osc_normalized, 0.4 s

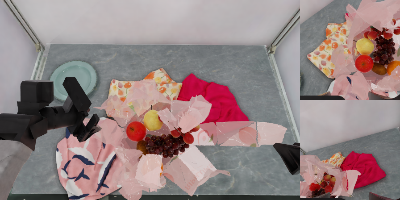R 186 -317 302, 88 29 -38, 11 -90 -42, 74. L 290 209 202, 42 -60 -68, -81 -58 2, 74. Camera 74 25 801, 43 0 -90, 1 -100 0

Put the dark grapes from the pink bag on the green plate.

[0.163, 0.037, -0.077, 0.011, 0.001, -0.005, -1.00, 0.000, 0.000, 0.000, 0.000, 0.000, 0.000, -0.99]
